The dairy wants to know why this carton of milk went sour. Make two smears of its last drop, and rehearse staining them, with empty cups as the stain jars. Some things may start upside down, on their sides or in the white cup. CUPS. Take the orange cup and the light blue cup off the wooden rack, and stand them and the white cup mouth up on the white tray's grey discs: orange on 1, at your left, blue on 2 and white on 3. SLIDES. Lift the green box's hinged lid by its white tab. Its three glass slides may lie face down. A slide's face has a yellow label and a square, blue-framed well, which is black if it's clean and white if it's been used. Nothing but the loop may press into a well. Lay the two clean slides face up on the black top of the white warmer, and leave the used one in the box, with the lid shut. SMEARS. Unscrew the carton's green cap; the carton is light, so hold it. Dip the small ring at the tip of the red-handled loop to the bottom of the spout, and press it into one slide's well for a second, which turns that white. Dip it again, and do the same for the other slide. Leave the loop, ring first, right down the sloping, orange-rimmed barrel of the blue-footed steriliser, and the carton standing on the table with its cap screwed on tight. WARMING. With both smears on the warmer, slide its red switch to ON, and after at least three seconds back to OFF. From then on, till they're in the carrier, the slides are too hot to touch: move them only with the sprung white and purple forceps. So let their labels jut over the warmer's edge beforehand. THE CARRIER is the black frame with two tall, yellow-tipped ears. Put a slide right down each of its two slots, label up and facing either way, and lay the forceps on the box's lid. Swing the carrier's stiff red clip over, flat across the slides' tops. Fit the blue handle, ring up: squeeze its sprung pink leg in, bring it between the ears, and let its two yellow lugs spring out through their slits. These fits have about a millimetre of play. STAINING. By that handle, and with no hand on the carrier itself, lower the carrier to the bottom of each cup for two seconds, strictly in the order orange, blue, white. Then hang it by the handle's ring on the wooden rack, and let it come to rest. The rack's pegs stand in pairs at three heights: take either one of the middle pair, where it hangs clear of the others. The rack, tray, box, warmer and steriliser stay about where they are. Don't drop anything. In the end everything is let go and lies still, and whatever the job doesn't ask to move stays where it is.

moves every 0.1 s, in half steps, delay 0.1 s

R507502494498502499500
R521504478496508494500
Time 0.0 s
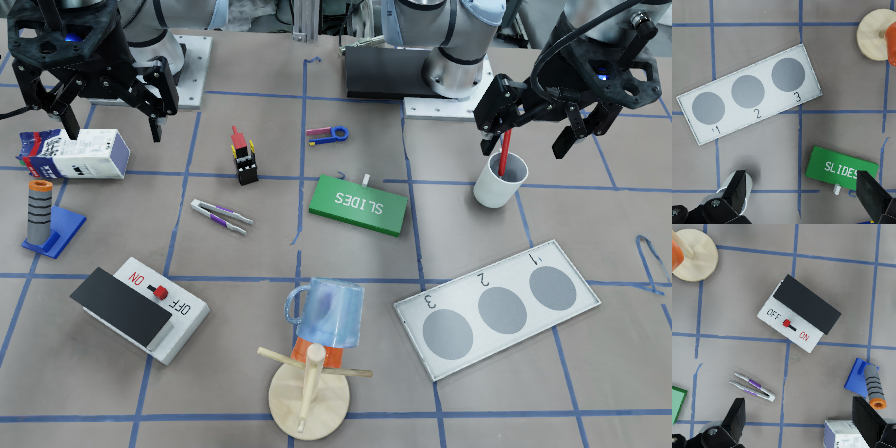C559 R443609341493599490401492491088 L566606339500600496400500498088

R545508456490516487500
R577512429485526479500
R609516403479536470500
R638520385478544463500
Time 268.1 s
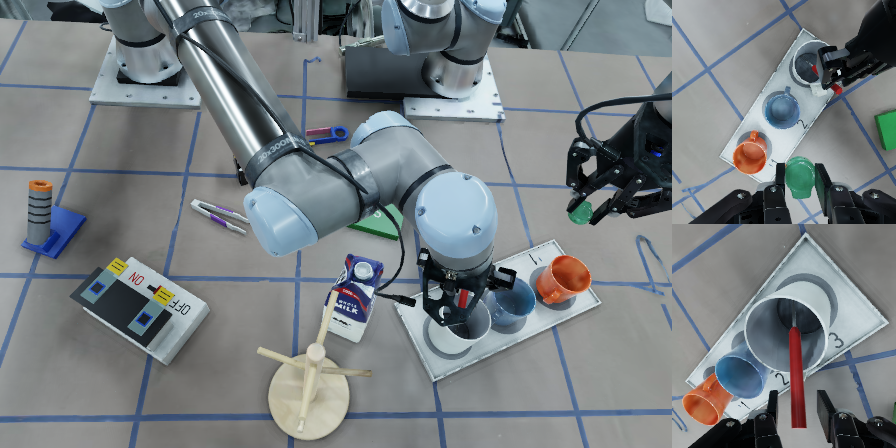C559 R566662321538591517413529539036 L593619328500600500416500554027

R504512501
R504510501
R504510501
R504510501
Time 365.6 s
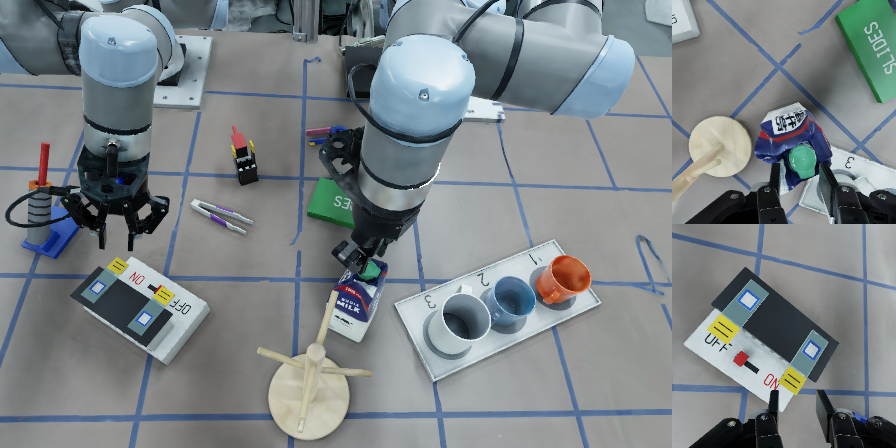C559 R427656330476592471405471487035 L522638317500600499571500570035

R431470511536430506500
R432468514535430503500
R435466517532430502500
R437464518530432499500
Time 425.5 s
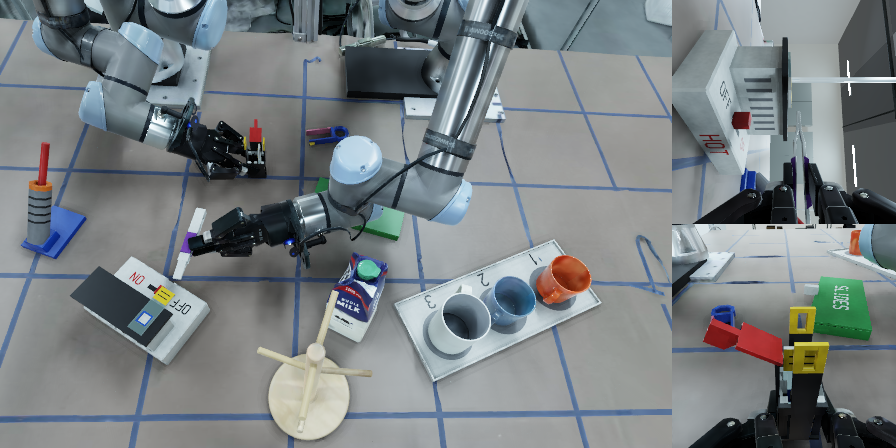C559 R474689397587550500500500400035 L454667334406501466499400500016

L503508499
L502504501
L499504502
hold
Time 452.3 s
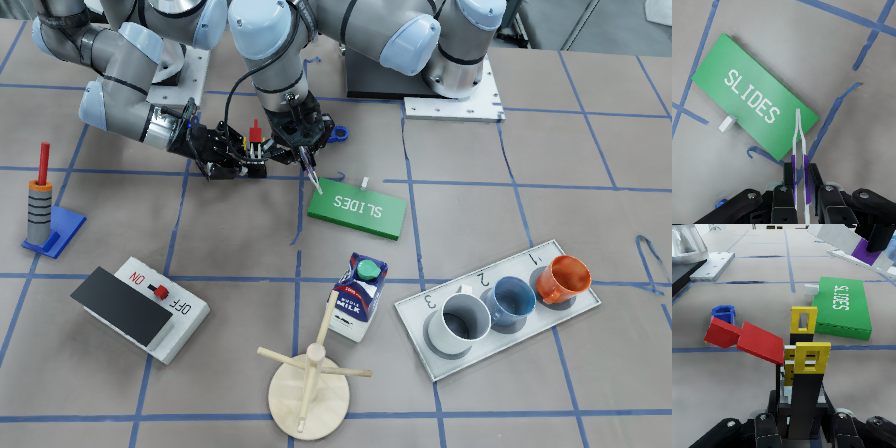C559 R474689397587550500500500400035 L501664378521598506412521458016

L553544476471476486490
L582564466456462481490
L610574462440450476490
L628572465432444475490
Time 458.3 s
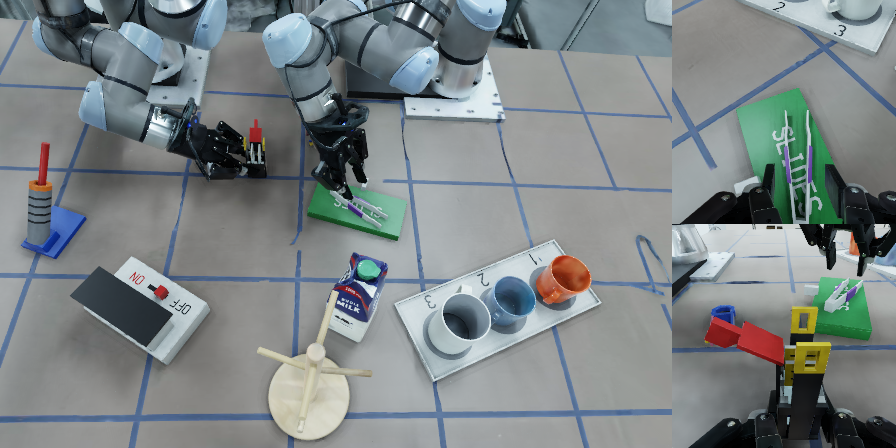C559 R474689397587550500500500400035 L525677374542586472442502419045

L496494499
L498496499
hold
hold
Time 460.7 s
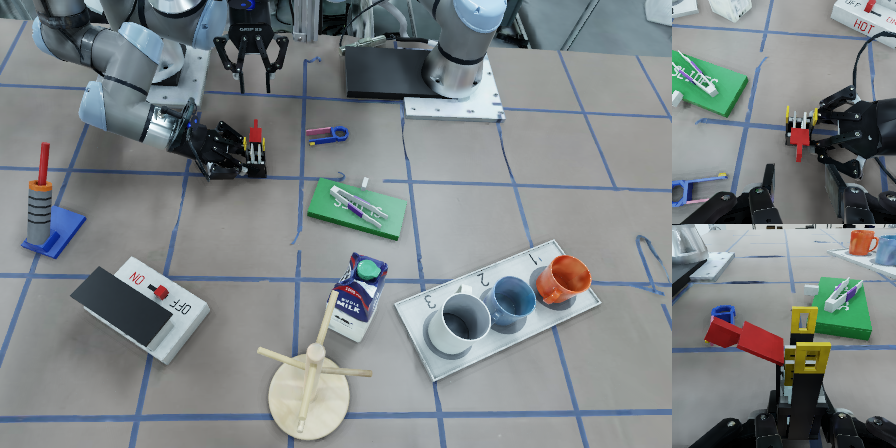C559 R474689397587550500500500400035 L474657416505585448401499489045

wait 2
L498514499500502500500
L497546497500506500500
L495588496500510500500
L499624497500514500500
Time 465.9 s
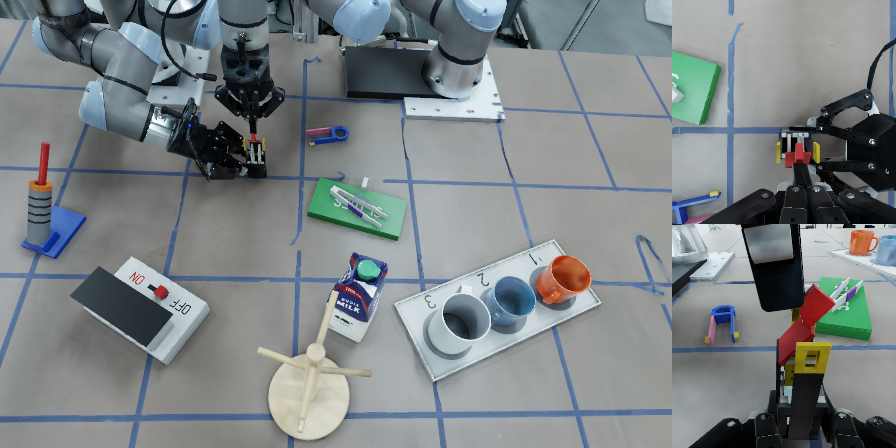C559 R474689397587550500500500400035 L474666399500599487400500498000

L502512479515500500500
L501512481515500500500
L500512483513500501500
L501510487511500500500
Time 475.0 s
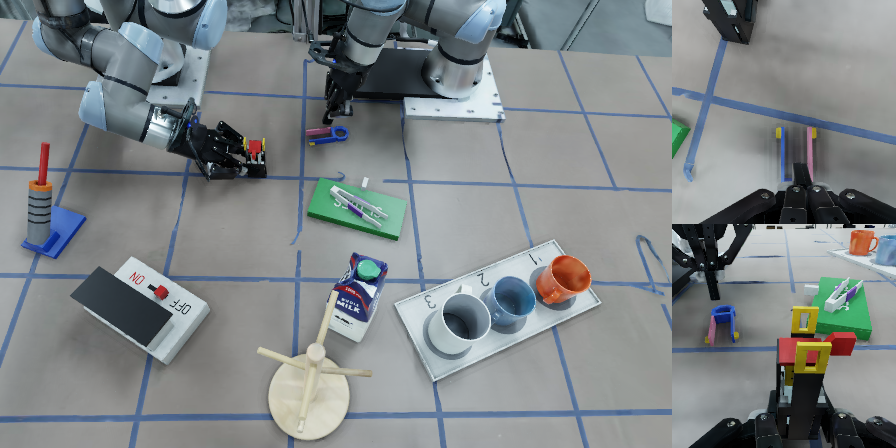C559 R474689397587550500500500400035 L510683423475597494477500597000

hold
L500500500500500500540
L500500500500500500540
L500500500500500500540
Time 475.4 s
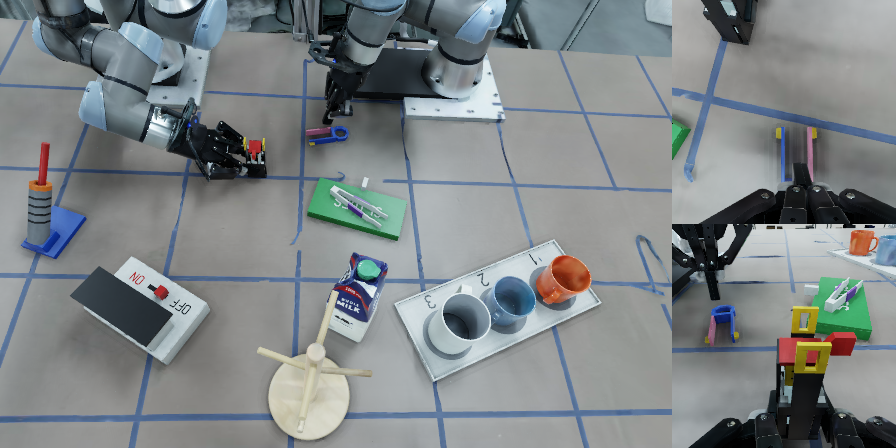C559 R474689397587550500500500400035 L510683423475597494477500597000

L500500500500500500540
L500500500500500500540
L500500500500500500525
L500500500500500500512
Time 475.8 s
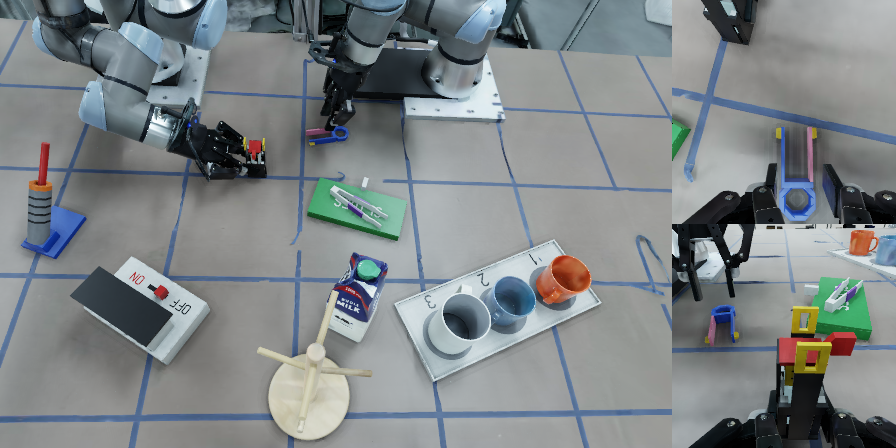C559 R474689397587550500500500400035 L510683423475597494477500597040

L500500500500500500512
L500500500500500500505
hold
hold
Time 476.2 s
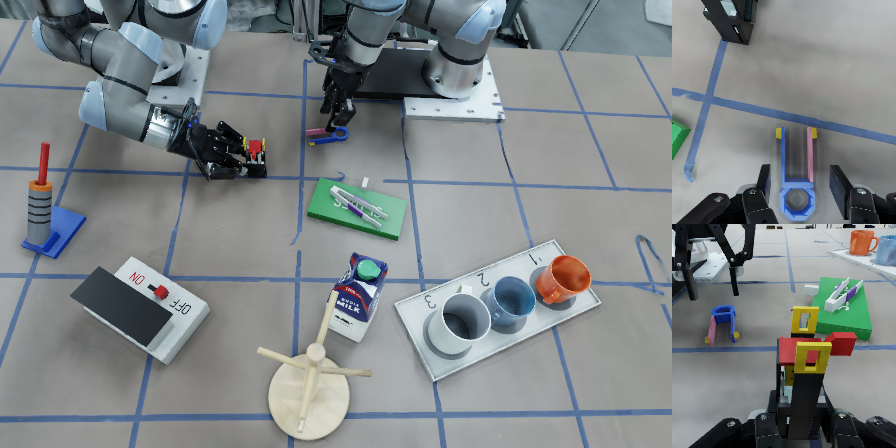C559 R474689397587550500500500400035 L510683423475597494477500597052

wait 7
L498508499
L496516499
L496524499
L496528500
L496528500
L496526500
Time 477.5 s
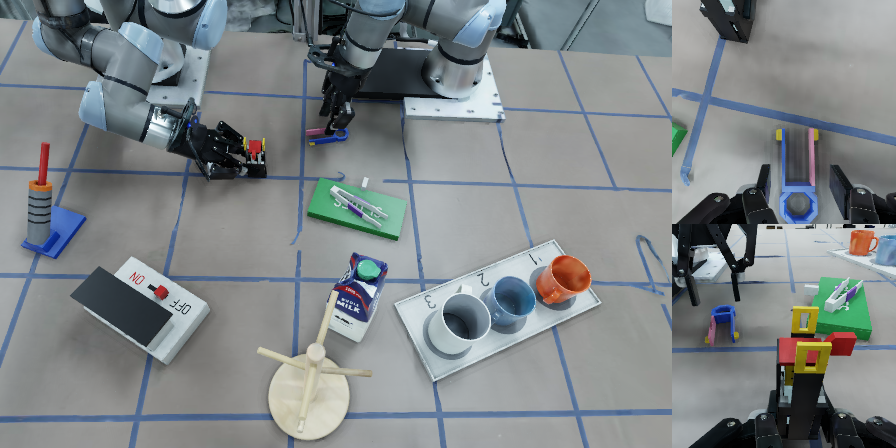C559 R474689397587550500500500400035 L510685423475597494477500597052

L496524499
L496518499
L496518499
L496516500
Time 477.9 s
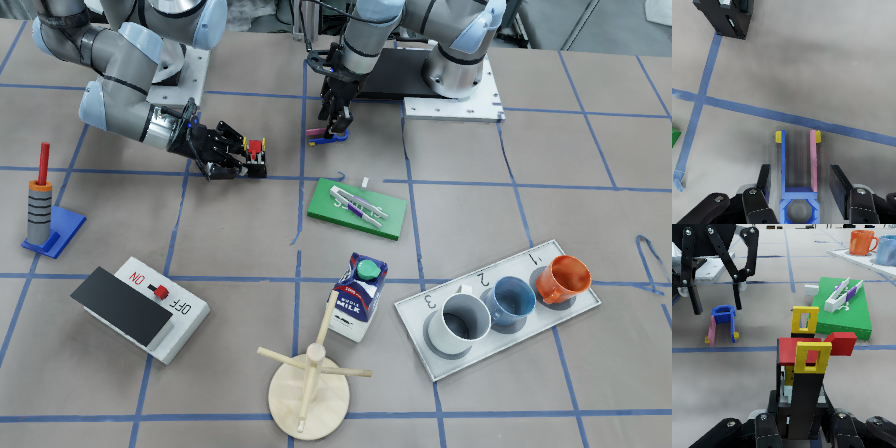C559 R474689397587550500500500400035 L509688422475597494477500597052

L496516500
L496514500
L496512500
L498512499
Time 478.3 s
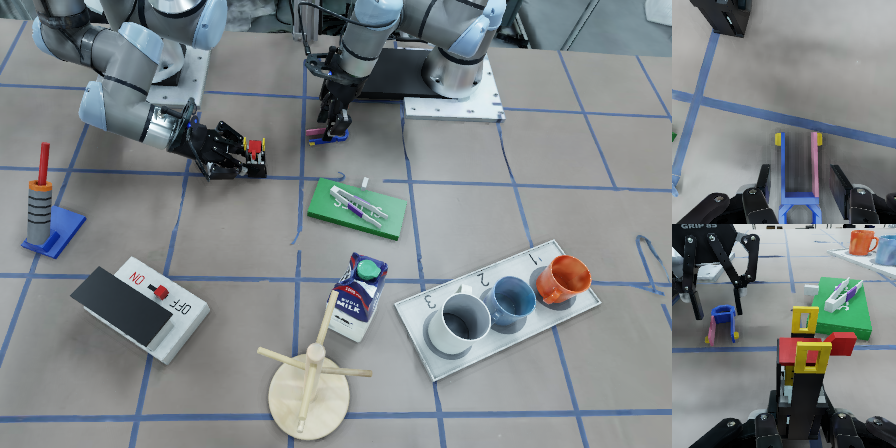C559 R474689397587550500500500400035 L509690422475597494477500597052

L498510499
L498510499
L498510499
L497510501
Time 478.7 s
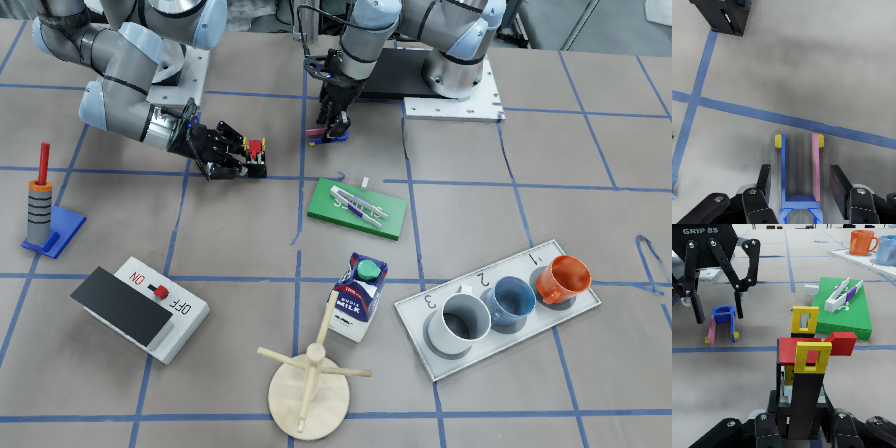C559 R474689397587550500500500400035 L509691422475597494477500597052

L497510501
L497508501
L497508501
L498508499
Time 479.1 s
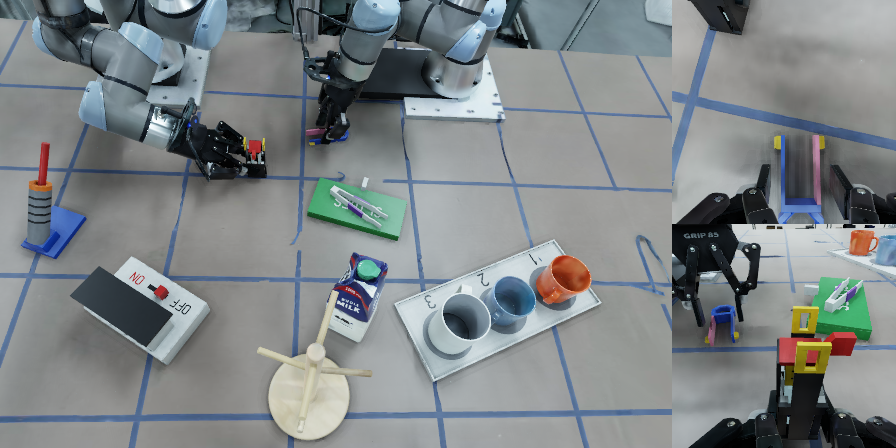C559 R474689397587550500500500400035 L508692422475597494477500597052

L498508499
L498508499
L498508499
L500506500
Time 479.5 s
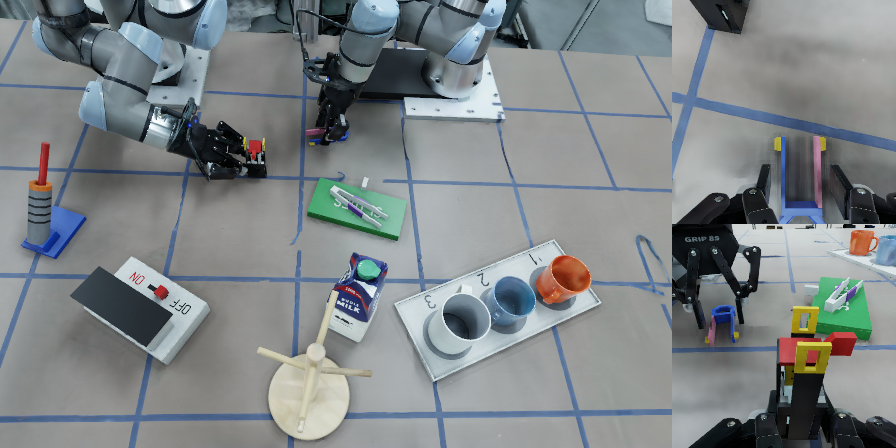C559 R474689397587550500500500400035 L508693422475597494477500597052

L499504502
hold
hold
hold
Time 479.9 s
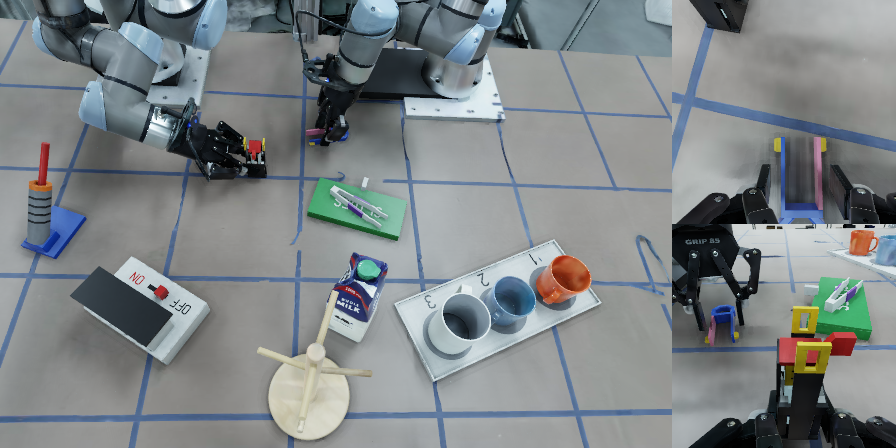C559 R474689397587550500500500400035 L508693422475597494477500597052

L500500500500502500460
L500500500500502500460
L500500500500502500460
hold
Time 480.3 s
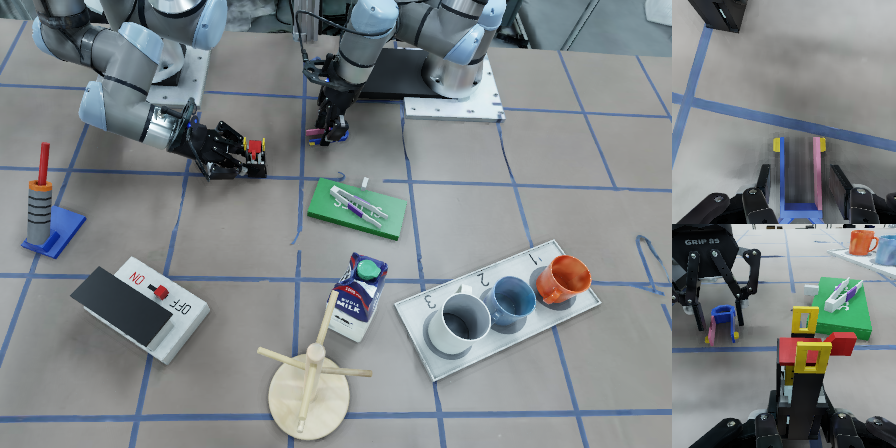C559 R474689397587550500500500400035 L508694422475597494478500597041

L500500500500500500460
L500500500500500500475
L501500498500500500486
L501500498500500500486
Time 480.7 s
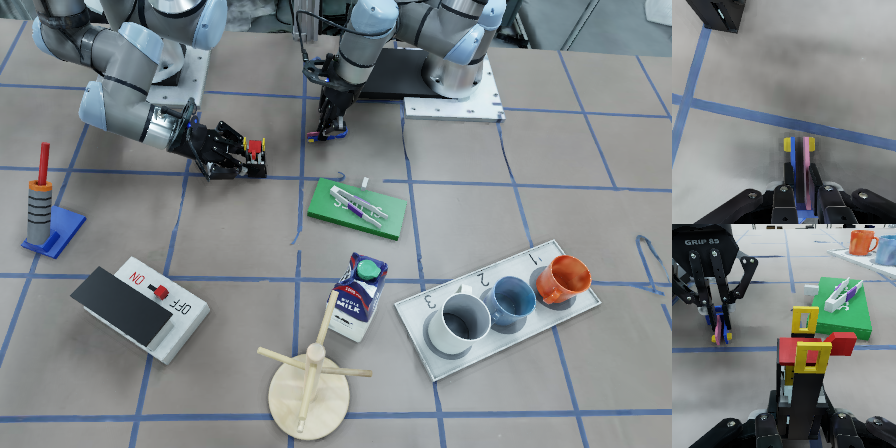C559 R474689397587550500500500400035 L508694422475597494478500598015

L501500498500500500486
hold
L500488500
L500476500
L500476500
L499470497
L499466497
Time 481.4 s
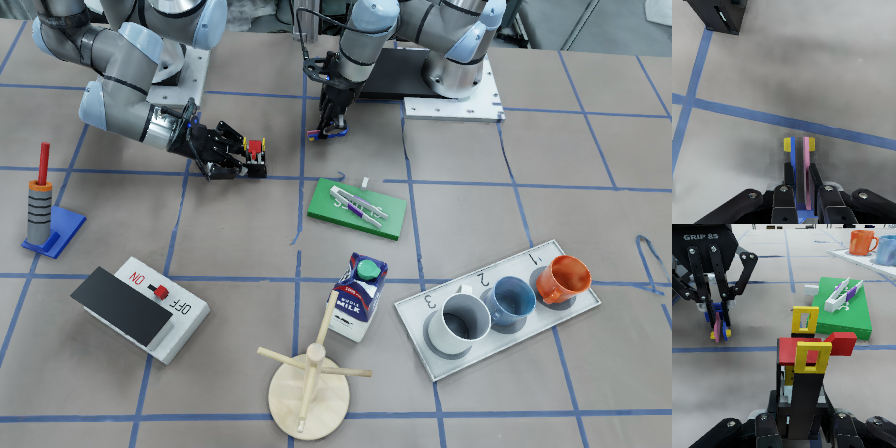C559 R474689397587550500500500400035 L508692422475597494478500598015

L499472497
L499480497
L498488499
L498492499
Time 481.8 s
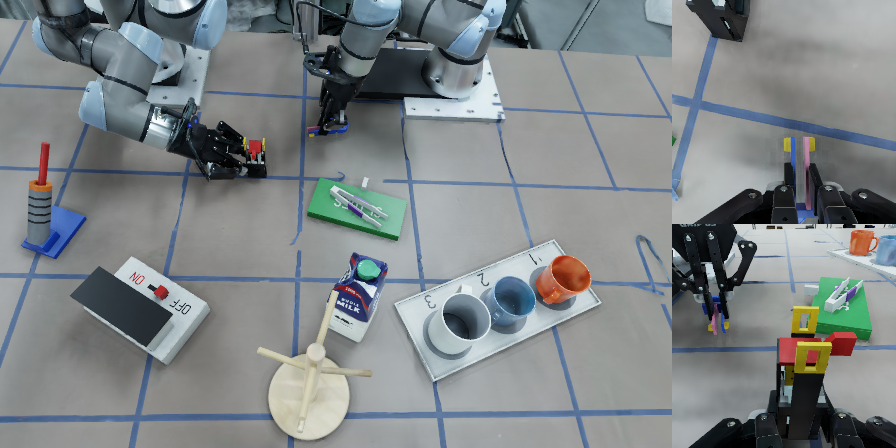C559 R474689397587550500500500400035 L508689422475597494478500598015

L498496499
hold
hold
hold
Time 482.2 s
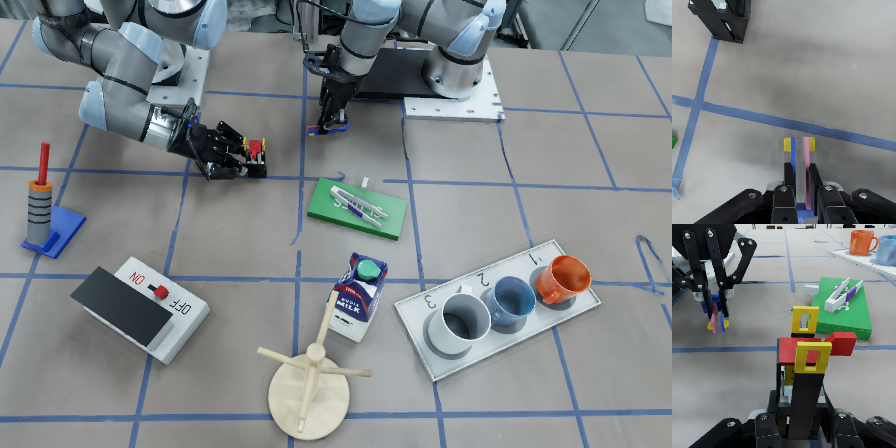C559 R474689397587550500500500400035 L508688422475597494478500598015

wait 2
L499500497503498499490
L494498493507496498490
L488498487512492496490
L481496482522488494490
L474492474530484490490
L467486470539480489490
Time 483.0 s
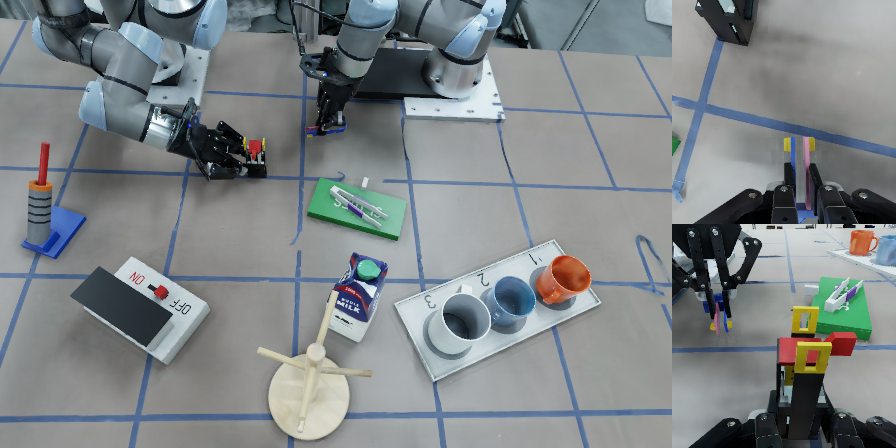C559 R474689397587550500500500400035 L507688421476597498475496597015

L460478465545476485490
L458466464550472483490
L456456463553468480490
L456444463556466477490
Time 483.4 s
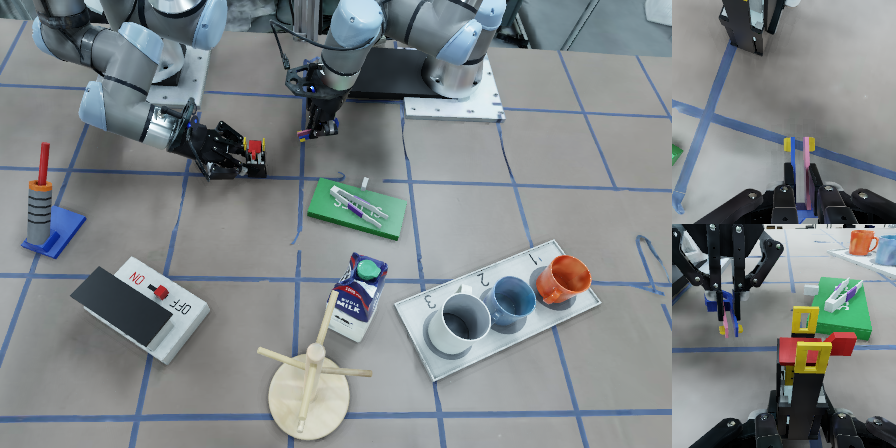C559 R474689397587550500500500400035 L502685417481597513466481592015

L457434468557464475490
L460424471558464473490
L463416475556466473490
L467410480554466472490
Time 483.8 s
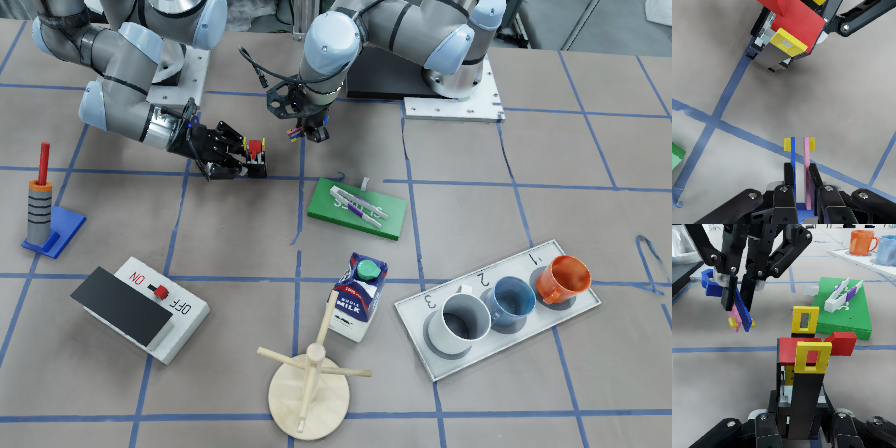C559 R474689397587550500500500400035 L496677412488593535448464578015

L470408484550470472490
L475412488545472473490
L480420492539476477490
L483432493531480480490
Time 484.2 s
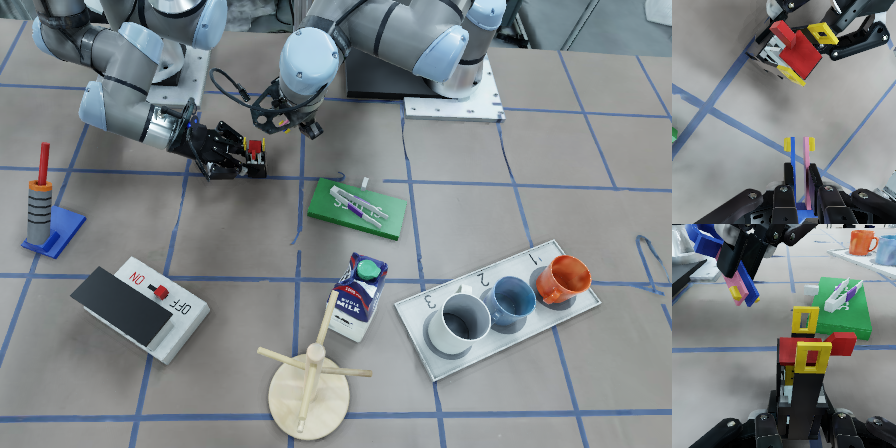C559 R474689397587550500500500400035 L493667410492586550437457564015

L489450496523486485490
L493468497514490491490
L496482499509494493490
L498492499506496496490
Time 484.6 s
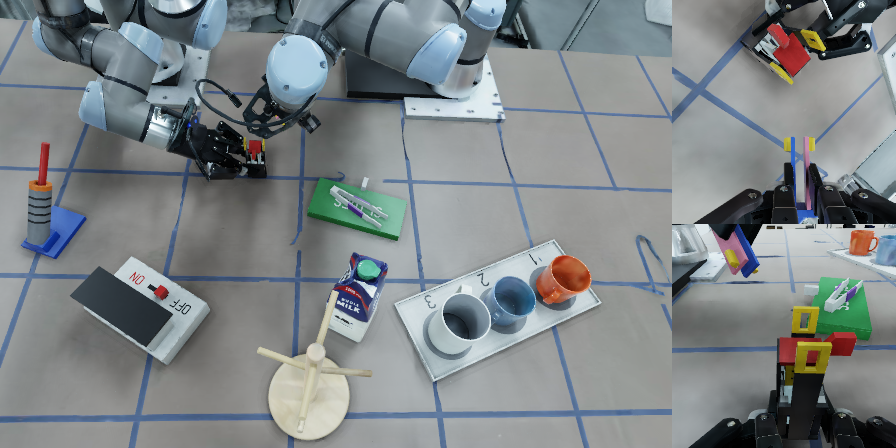C559 R474689397587550500500500400035 L491660410494581559430455555015

hold
hold
hold
L499500497503498499490
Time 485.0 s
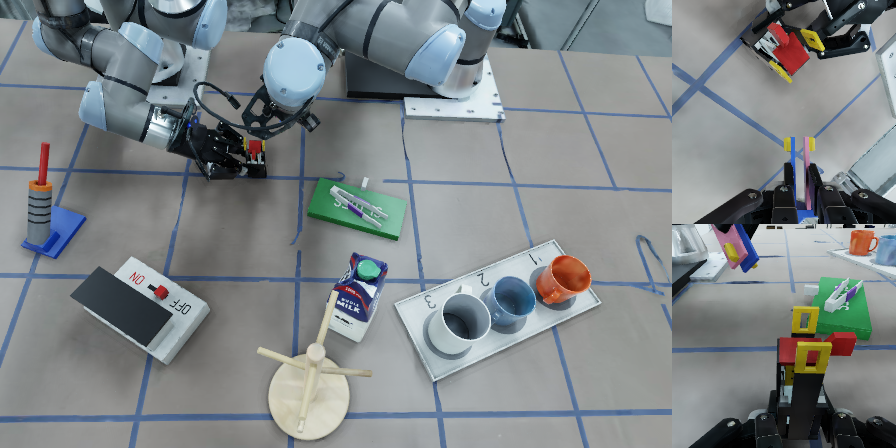C559 R474689397587550500500500400035 L491659410495580560428455553015

L492498493509494493490
L482496486521486485490
L470494477534478473490
L459494469548472461490
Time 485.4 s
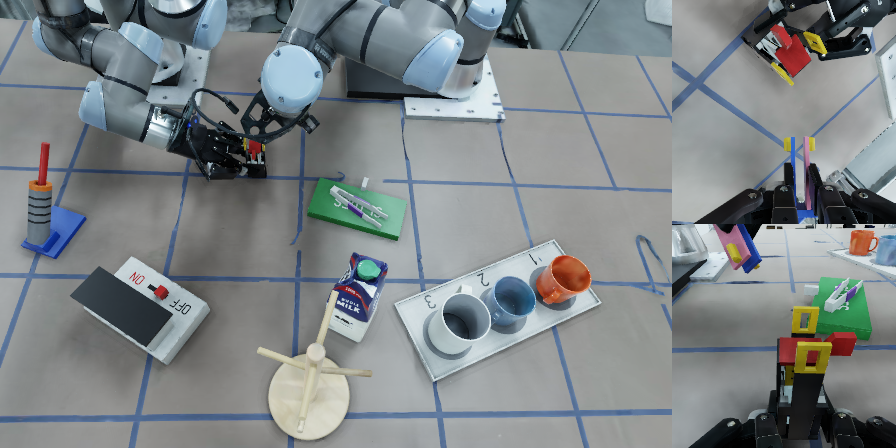C559 R474689397587550500500500400035 L490659409496576565424455548015

L451492461558466450490
L444492456567462440490
L439494454570460433490
L439496452570462431490
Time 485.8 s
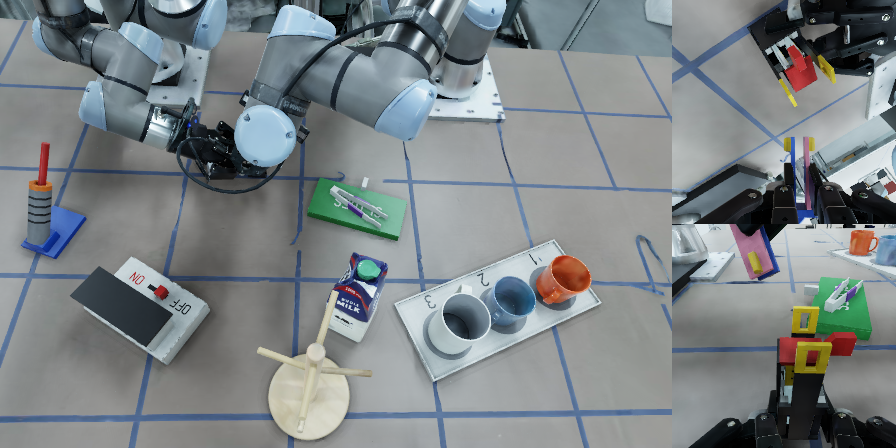C559 R474689397587550500500500400035 L484658405499561579412462528015

L440498455567466430490
L448502458561470434490
L456502465551476443490
L467504474538484457490
